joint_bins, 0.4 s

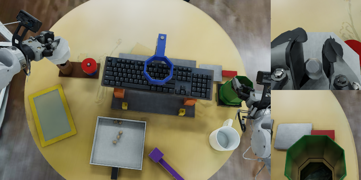R joints -69 -28 61 -108 -30 25 17, 549 -330 223, 93 7 -37, 8 -100 0, 114. L joints 58 -34 -66 -83 30 -19 -30, 584 372 238, 78 -37 -51, -43 -91 0, 14. Camera 221 22 918, 31 5 -95, 16 -99 0

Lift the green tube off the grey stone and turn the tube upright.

128 128 128 128 128 128 128 243 131 127 129 134 132 126 136 0
